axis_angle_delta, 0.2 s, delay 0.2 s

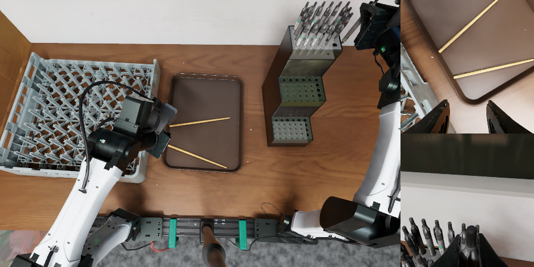R 471 -338 481, 97 17 -18, 17 -99 -1, 12. L 257 136 234, 40 -27 -88, -56 -83 1, 29. Camera 24 19 906, 34 1 -94, 2 -100 -1

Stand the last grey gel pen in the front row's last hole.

right position: 0.5 -0.2 -1.4; rotation: -0.04 1.00 -0.08 1.4; gripper: 0.0
left position: 0.0 0.0 0.0; rotation: 0.19 0.10 -0.98 0.1; gripper: 3.0
